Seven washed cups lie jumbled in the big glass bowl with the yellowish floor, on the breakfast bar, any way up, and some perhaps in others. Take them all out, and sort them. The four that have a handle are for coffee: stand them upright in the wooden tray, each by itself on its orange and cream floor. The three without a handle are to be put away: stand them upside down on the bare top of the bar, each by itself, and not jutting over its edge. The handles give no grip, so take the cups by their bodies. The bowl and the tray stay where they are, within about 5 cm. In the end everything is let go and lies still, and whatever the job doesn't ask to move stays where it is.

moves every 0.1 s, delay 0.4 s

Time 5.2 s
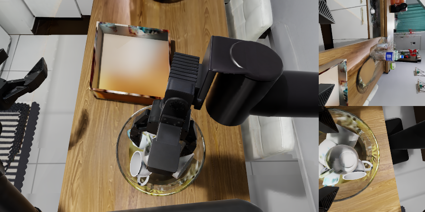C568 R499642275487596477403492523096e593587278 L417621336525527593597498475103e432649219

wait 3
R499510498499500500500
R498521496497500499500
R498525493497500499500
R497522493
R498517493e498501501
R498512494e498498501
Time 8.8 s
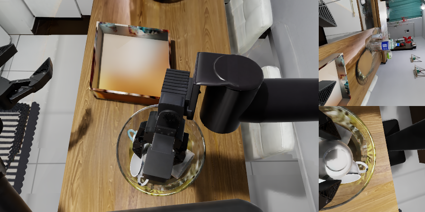C568 R497648272487596473403493522076e591588279 L424620337538521590591509460095e428648214

R486494536513488510490 L518509501505515510500e474491495
R488497536513488509490 L519508501505516510500e472490499
R488497535512489509490 L518509501505515510500
R487496535512489509490 L519507502506515510500
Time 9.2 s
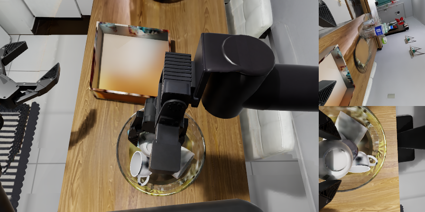C568 R493642282481597485402481506076e591584280 L430623337551520584581524446095e420646210

R487495535512488509490 L519506503506516510500
R486495534512488509490 L518505503506516510500
R487495535513489509490 L517504503507515509500
R487495535512489509490 L518504503507515509500
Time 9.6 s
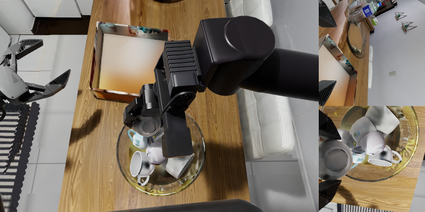C568 R489642296470595499406470484076e590583280 L438625337566520572562540432095e412643212

R487495534512488509490e492507502 L518504503506515510500
R487495534512488509490e492508502 L518503504507515510500
R486495532511489510490 L518502504507515510500
R487495533511489510490 L518503504507515510500
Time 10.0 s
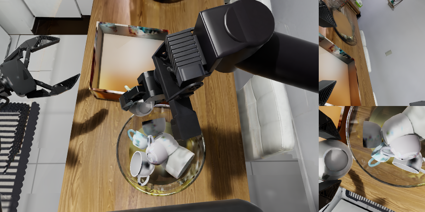C568 R484642310458590509415464461076e587584281 L446627337578523558539554425095e407640220

R487495531511489509490 L518501504507515510500
R492495518506494505490 L510500504504509506500
R493495515505495505490 L509499504504508505500
R492495519507493506490 L511502501504510506500
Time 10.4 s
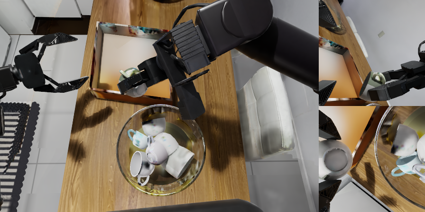C568 R479641324444581516429463440076e584586282 L454629337586530542513566426095e404636230

R493496518507494505490 L512501502504509506500
R495496509504496503490 L506499503503505503500
R495496508503497503490 L506500502503506503500
R495496511503497503490 L509501501503507504500
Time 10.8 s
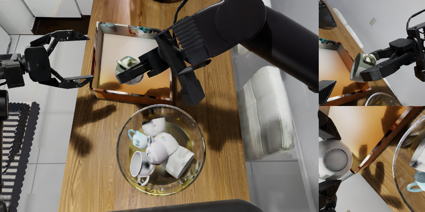C568 R476641333437575518438466429076e583587283 L459631337588536531496571429095e404633238

R496496510503497503490 L510499502503507504500
R497496508503497502490 L508500502503506504500
R498496506502498502490 L505499502502503502500
R498495504 L505500502502504502500e495492508
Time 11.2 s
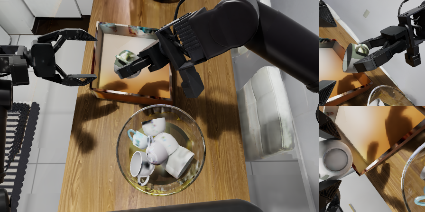C568 R474641337433572519444467424076e582587283 L462631338589539524486573434095e405631244

R499496503 L507502501502505503500e495489510
R500496502 L506501502502505504500
R499496502 L504499501502504503500
R499496502 L502498501
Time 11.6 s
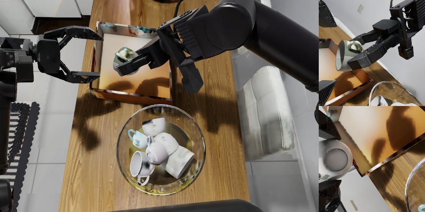C568 R474641338431570518447468422076e581587283 L465631338589542519478575438095e406628249

R499496502
R500496502
R500497501
hold
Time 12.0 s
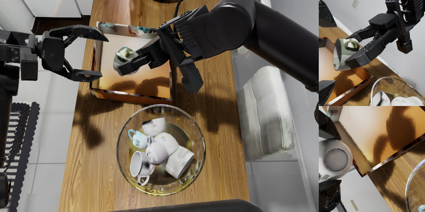C568 R474641339431570518447468422076e581587283 L466632338588545516472575440095e405626252

hold
hold
L507505502500502502500
L515510505500504504500
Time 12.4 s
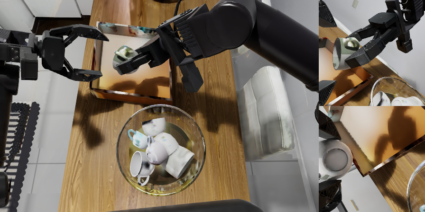C568 R473640339430569518447468421076e581587283 L467632338588545516472575441095e406626253

L519510506500503503500
L518508505e503498506
L515507503e501498503
L508507501500500502500
L507505502
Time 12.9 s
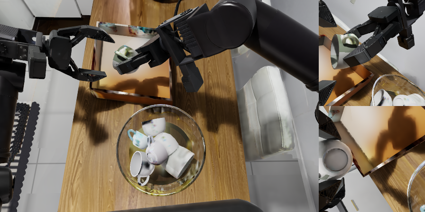C568 R473640339430569518447468421076e581587283 L471635339586549513467574442095e407625255

L508503502
L508503502
L506503502
L505503501
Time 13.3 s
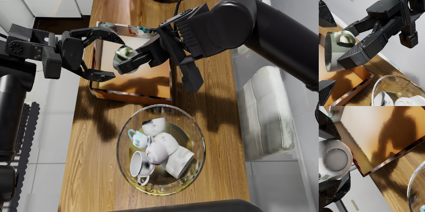C568 R474640339430569519447468421076e581586283 L476638340586549513466574442095e409625256

L505503501
L506503501
L504502501499500500460
L501501501499500500460
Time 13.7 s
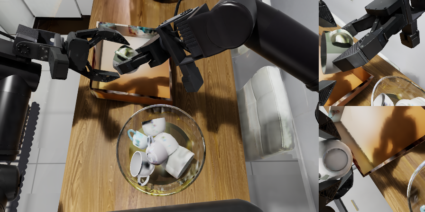C568 R473640339430569519447468421076e581586283 L479639341586549513466574442095e410626257

L500500501500500500460
L500501500500500500460
L500501500500500500460
L500501500500500500460
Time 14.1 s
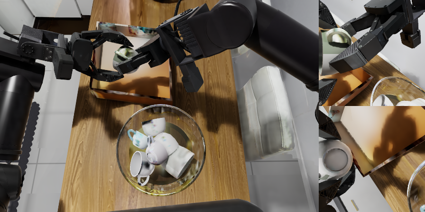C568 R474640339431570518447468421076e581586283 L480639341586549512466574442077e411626257

hold
hold
hold
hold
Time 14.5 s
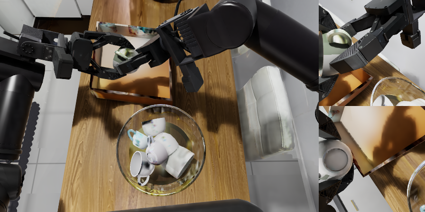C568 R474640339431570519447468421076e581586283 L480639341586549512466574442077e411626257

R500500500500500500518
R500500500500500500518
R500500500500500500516
R500502499500500499507 L500498500
R500502499 L500498500
L500498500
hold
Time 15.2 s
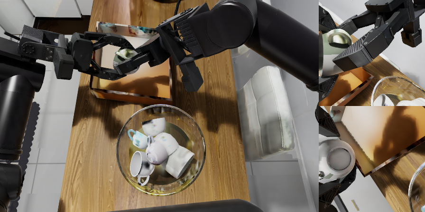C568 R473639339430569519447468421091e581586283 L480640341586550512466573441077e411626257

hold
R511491498
R522480495
R518481499
R520485497
R527486490
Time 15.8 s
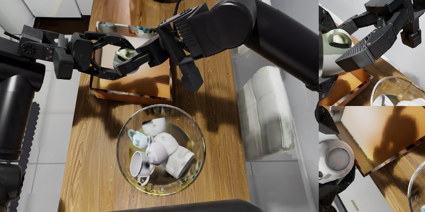C568 R474639338431570518447468421093e583586283 L480640341586549512466574442077e411626257

R532484492
R531489489 L498501503501499503490
R532495487 L496503506503499507490
R533498485 L496502508504499508490
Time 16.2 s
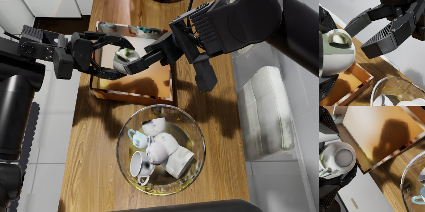C568 R484632335431570518447468421093e591583280 L480640341586549512466574442077e411626257

R522499489 L498499506502499505490
R522499489 L497500507503499506490
R528498485 L495503510504498510490
R534499485 L495502511505498512490
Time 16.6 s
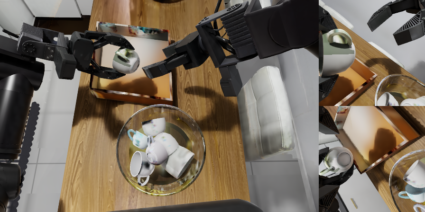C568 R496629329431570519447469421093e601582273 L479641343582555515461573443077e410625258

R520499491 L498499507503499507490
R521500491 L497500509504499509490
R528499486 L493505514506498515490
R523499491 L496501510504499510490
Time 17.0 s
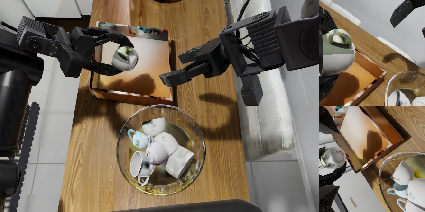C568 R507628324431570519447468421093e610581266 L477643346574565520454570446077e410623259

R508500497 L496500510504499510490
Re500505499 L492505515506497516490
L493503517507497518490
L493502516507498517490
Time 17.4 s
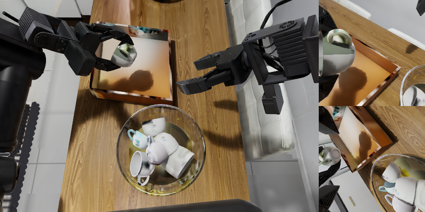C568 R516627319431570519447469421093e616580259 L475643350564573525445566449077e410621261

L494502516507498517490
L494503517507498518490
L495503516507498518490
L495503516507498518490
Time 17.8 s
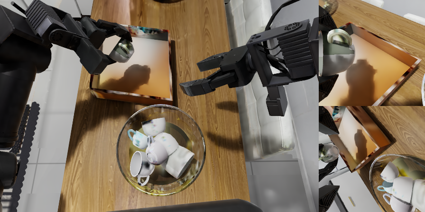C568 R515627319431570519447468421093e617581258 L471646357543583535433556451077e411619264

L495503516507498517490
L495503517507498517490
L494503517507497518490
L494503516507497518490
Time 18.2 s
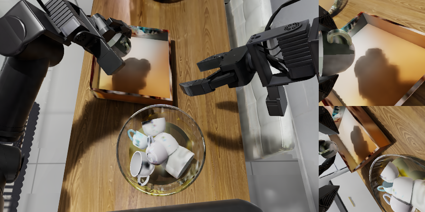C568 R515627319431570519447469421093e617581258 L467649364519587546422541453077e414617267

L495504516506498517490
L494504516506498518490
L493504517507497518490
L495504517506497518490
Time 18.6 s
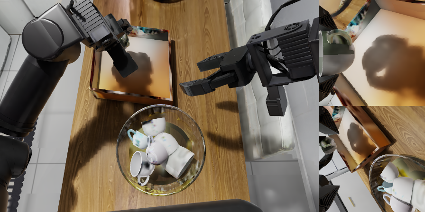C568 R516628319431570519447469421093e617581258 L464650371494583556415525453077e418616270

L495515515506498516490
L496522514506498515490e515499505
L497519507502499509490e510499504
L500515503500500504490
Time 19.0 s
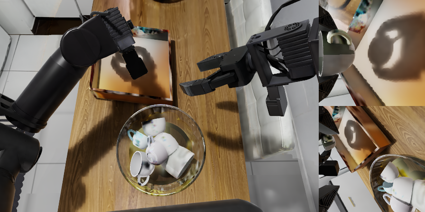C568 R516628319431570519447468421093e617581258 L460653378471572563413508451077e424615273

L500513503
L501518500
L500516499
L500513500
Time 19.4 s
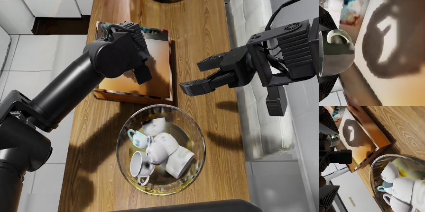C568 R516628319431570519447468421093e617581258 L459660382461565566414499449077e429615274

L500510500
L501508500
L500508500
L500508500
